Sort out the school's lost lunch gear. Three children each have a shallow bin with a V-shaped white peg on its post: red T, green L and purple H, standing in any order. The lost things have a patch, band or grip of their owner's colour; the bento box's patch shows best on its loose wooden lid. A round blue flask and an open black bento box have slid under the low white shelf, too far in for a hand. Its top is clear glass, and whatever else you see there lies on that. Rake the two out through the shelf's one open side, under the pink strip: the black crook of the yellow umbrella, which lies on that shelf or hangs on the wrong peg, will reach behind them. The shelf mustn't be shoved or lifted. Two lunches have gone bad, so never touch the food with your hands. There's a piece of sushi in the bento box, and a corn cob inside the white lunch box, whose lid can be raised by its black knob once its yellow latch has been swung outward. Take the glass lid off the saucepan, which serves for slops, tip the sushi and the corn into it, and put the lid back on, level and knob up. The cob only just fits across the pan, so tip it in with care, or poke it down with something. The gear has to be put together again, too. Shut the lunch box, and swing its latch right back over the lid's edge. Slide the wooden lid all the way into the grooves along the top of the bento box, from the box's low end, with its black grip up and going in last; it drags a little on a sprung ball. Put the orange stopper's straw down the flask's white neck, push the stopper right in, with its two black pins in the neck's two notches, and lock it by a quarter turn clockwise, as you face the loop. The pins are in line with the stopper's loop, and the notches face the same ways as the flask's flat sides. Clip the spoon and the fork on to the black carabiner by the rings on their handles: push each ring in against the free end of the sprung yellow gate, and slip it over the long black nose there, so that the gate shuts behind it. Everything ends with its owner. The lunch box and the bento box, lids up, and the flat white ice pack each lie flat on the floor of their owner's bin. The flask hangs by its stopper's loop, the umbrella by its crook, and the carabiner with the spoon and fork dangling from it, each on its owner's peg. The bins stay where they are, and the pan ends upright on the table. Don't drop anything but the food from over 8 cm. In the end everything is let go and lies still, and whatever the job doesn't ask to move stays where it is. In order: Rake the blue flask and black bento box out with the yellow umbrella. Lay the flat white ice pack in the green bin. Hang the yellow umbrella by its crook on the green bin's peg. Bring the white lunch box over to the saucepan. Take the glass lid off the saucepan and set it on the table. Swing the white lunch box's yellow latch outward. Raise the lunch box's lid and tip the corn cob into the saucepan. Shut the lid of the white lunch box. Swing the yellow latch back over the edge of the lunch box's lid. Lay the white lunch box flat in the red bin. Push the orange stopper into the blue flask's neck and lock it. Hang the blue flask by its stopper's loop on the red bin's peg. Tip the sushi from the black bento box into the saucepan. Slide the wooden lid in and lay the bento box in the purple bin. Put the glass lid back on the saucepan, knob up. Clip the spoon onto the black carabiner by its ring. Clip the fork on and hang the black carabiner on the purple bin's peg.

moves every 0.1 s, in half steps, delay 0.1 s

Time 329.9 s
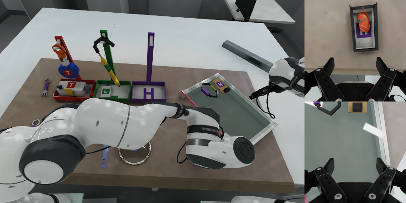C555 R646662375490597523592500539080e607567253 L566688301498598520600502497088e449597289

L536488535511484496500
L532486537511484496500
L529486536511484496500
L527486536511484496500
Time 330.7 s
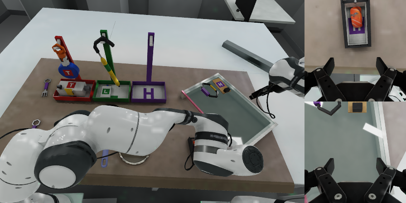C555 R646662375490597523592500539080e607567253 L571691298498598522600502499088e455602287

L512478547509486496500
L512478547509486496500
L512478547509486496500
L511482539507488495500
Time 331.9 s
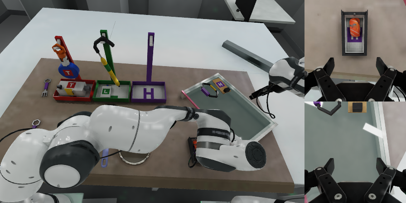C555 R646662375490597523592500539080e607567253 L573688304499597525600500506088e456603287

hold
hold
L496500501
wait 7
L497502499
L496520506
L497536514
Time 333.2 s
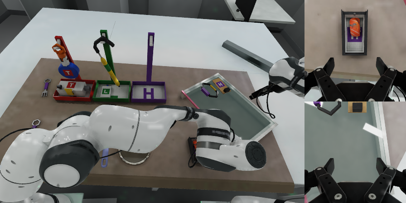C555 R646662375490597523592500539080e607567253 L573688304498597525600500506088e456604288

L498550522
L504560526
L508558525
L509552522
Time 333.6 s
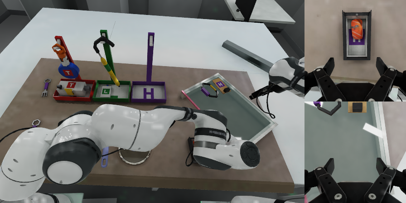C555 R646662375490597523592500539080e607567253 L572694307497597526600502505088e456605289

L510538515
L511528511
L510522509
L510520509
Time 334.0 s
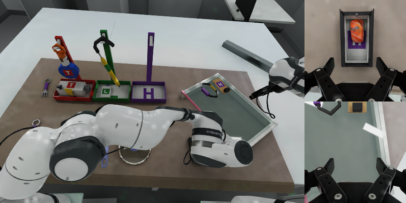C555 R646662375490597523592500539080e607567253 L572700309497597525600502505088e457607291

L508522510
L508524510
L507526508
L507526508
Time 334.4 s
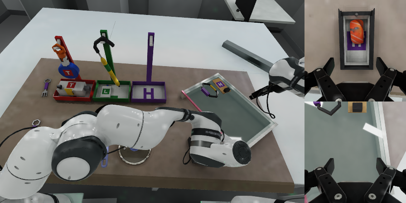C555 R646662375490597523592500539080e607567253 L572702309497597525600502505088e457608291

L508526510
L508526510
L508526510
L510526509
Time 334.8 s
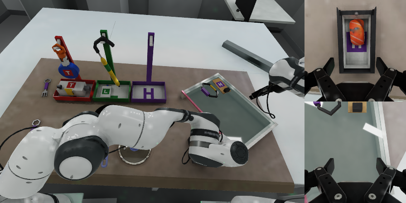C555 R646662375490597523592500539080e607567253 L572705310497597525600502505088e458610292

L509522507
L509520507
L509518507
L509514507
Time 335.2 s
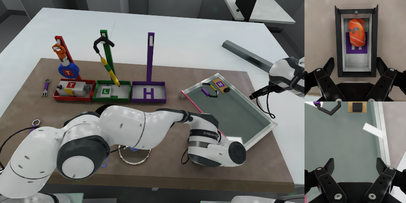C555 R646662375490597523592500539080e607567253 L572708311497597525600502505088e458611293

L509512507
L509510505
L509508505
L509508505
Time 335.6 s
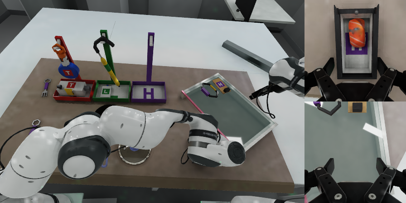C555 R646662375490597523592500539080e607567253 L572709311497597525600502505088e458611293

L509506505
L508506503
L505504502
L504502499
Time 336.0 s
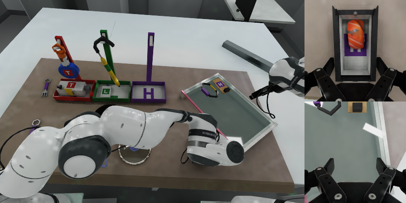C555 R646662375490597523592500539080e607567253 L572710312498597525600500505088e458611293

hold
hold
hold
hold
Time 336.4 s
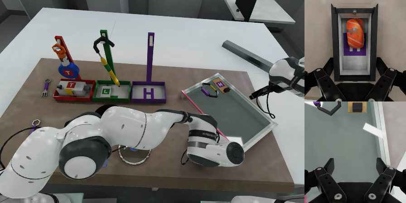C555 R646662375490597523592500539080e607567253 L573710311499597525600500505088e459612293

L501496504
L500496504
L501496504
L501496502
L501496502
L501496502
L501496502
L501496502
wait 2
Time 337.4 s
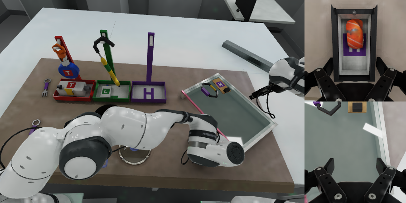C555 R646662375490597523592500539080e607567253 L573710312499597525600500506088e459612292

L499500498501500502460
L497500499501500502460
L497500499501500502460
L497500499501500502460
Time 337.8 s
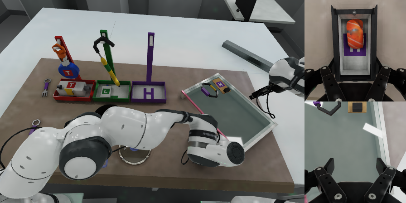C555 R646662375490597523592500539080e607567253 L573710312499597525600500506075e459612292

L497500499501500502460
L497500499501500502460
hold
hold
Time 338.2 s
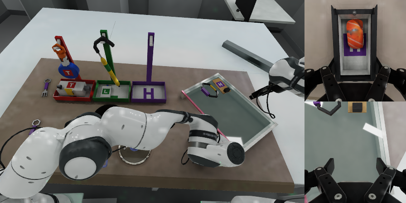C555 R646662375490597523592500539080e607567253 L573710311498597526600500506075e459612292

hold
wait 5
L493464509
L488428518
L482396525
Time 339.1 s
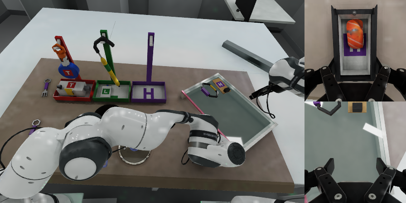C555 R646662375490597523592500539080e607567253 L573709312498596526600501506075e458611292

L475378525
L458386523495494498490
L443402525492488497490
L432436523490482497490
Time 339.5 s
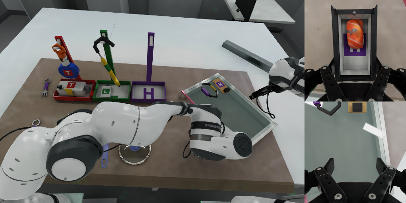C555 R646662375490597523592500539080e607567253 L571693317498596529600500509075e455605291

L422464520491480499490
L411484520491472499490
L402492520490466497490
L414494511492470497490
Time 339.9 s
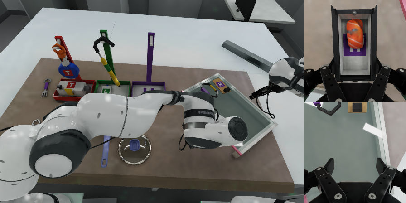C555 R646662375490597523592500539080e607567253 L562686324495596527598499520075e448598292

L410490512491468495490
L409488515493466494490
L416490512493468494490
L412490516494466491490
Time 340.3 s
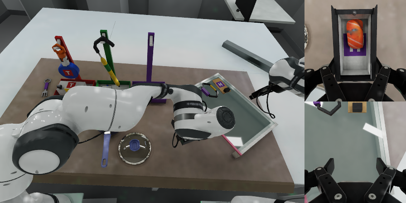C555 R646662375490597523592500539080e607567253 L551685329491597524593500536075e442593293

L408490517494464491490e435440472
L416492512494466491490
L410490517495464493490
L407488520495462493490
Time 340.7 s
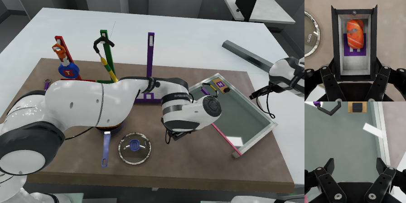C555 R646662375490597523592500539080e607567253 L540683334489597520586499551075e435588292

L416490516497466493490
L411492520497464493490
L408492522497462493490
L416494516497466493490
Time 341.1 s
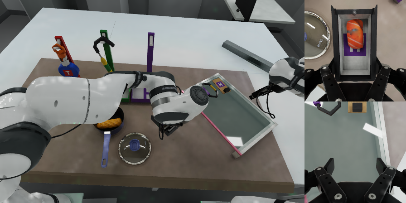C555 R646662375490597523592500539080e607567253 L529681340487598517576499565075e429583289

L413494520497464493490
L411494520497462493490
L421494517497466493490
L415494519497464493490
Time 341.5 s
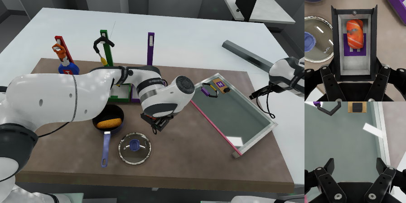C555 R646662375490597523592500539080e607567253 L518680345486598513563499577075e424579286

L414494522497462493490
L421496517497464493490
L418494520499462492490
L416494521499460492490
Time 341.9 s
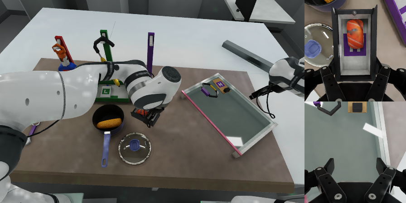C555 R646662375490597523592500539080e607567253 L506678351485598509549500587075e419577283

L424496515500464494490
L424496515500466494490
L430496513500468494490
L437498510497470493490
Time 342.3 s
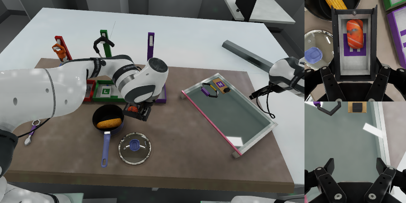C555 R646662375490597523592500539080e607567253 L496676356485599506534500594075e416575280

L448500506498474494490
L456502503500478494490
L462502498500482494490
L467502494498484494490
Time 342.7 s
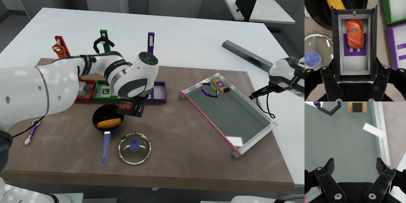C555 R646662375490597523592500539080e607567253 L489675360485599504523500597075e414574279

L471502492500484494490
L474502493500486496490
L477504490500488496490
L477504490499488496490
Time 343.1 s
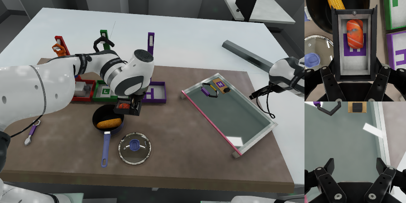C555 R646662375490597523592500539080e607567253 L485675361486599503518500598075e413573278

L477504490498488494490
L479504491498488494490
L482504488499492496490
L488504486499494496490
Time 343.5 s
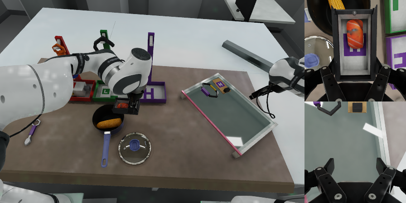C555 R646662375490597523592500539080e607567253 L483675362486599502514500599075e413573278

L491504482499494496490
L491504482499494496490
L491504482499494496490
L490504487
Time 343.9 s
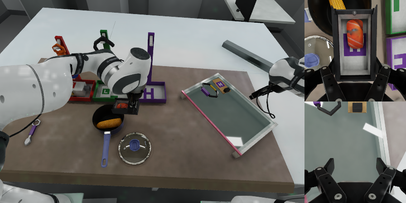C555 R646662375490597523592500539080e607567253 L483675362487599501513501599075e413573278

L494502491
L500502496
L504502499
L504502500
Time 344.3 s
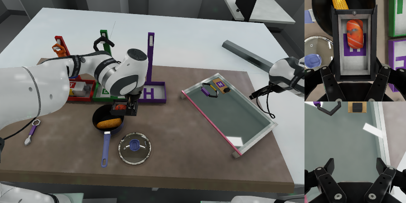C555 R646662375490597523592500539080e607567253 L481675360487599501511501599075e412572275

L505502502
L503500503
L503500503
L503500503
L503500503
L503500503
L503500503
L503500503
L503500503
L503500503
L503500503
L503500503
L503500503
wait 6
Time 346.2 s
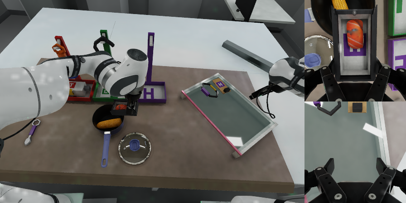C555 R646662375490597523592500539080e607567253 L482675360488599501511500599075e412572275

hold
hold
hold
hold
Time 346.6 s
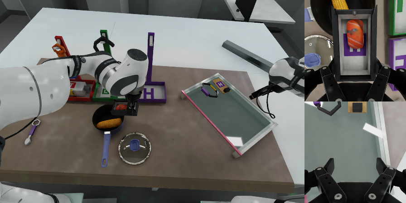C555 R646662375490597523592500539080e607567253 L482675361488599501511500599075e412572276

hold
L497496499499502486490
L495492498496502469490
L492486501497502456490
L473484502500502452490
L461480499502502452490
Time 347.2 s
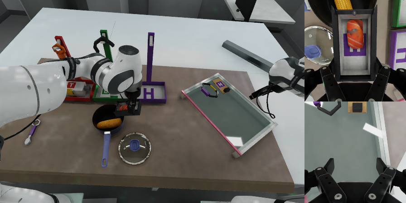C555 R646662375490597523592500539080e607567253 L486675361504600496511504599075e411572275

L454476493504500451490
L452474489505500453490
L451474490505500453490
L451476490505500453490
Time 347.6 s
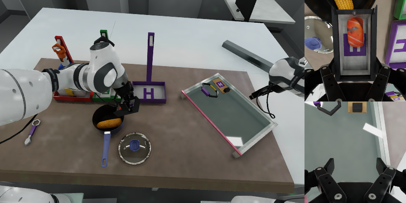C555 R646662375490597523592500539080e607567253 L484672362531595492512505599075e408570269

L451476491505498453490
L449480492504498451490
L449482490502498452490
L447482487502498452490
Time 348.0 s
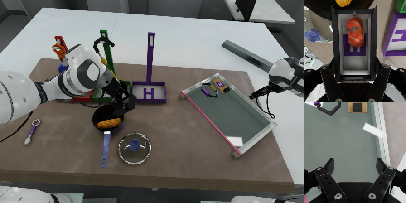C555 R646662375490597523592500539080e607567253 L480668363555583491512503599075e405569265

L447484487500498451490
L447484487500498451490
L447484487500498451490
L449486490499498449490
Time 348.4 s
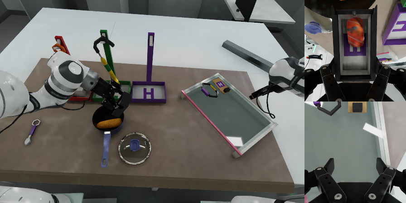C555 R646662375490597523592500539080e607567253 L475666363575566489513503599075e403569266

L451492491499498449490
L451498496498498447490
L452504500498498447490
L453508501498496447490
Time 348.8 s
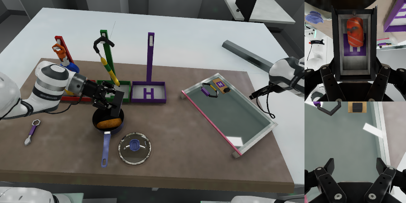C555 R646662375490597523592500539080e607567253 L468662362589544487513502599075e400570270

L454510503497496449490
L467510503498496462490
L469508504499496466490
L474502506499496470490
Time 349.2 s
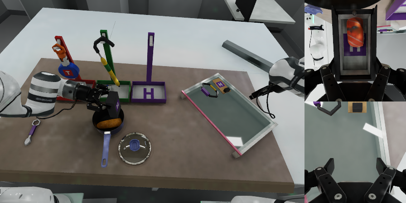C555 R646662375490597523592500539080e607567253 L462663362597521487513502599075e397572279

L474498506500496472490
L477500507501496476490
L478502509502496478490
L478504509501496476490
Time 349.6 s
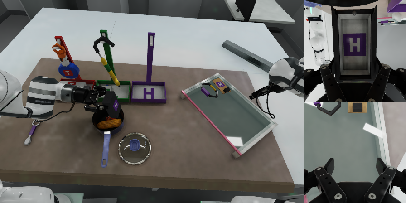C555 R646662375490597523592500539080e607567253 L460662362599508487513501599075e396574285

L480504508500498478490
L480506508501496482490
L481506507500496485490
L487504505502496488490
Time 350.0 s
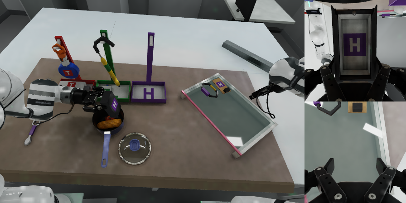C555 R646662375490597523592500539080e607567253 L458662363599499486514501599075e394577290

L491504504501496493490
L493504503
L493502503
L493502503
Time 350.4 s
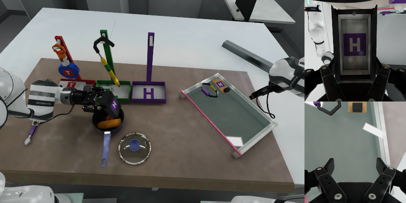C555 R646662375490597523592500539080e607567253 L457662363599496487513501599075e394578292

L494502502
L496504500
L499504498
L500502496
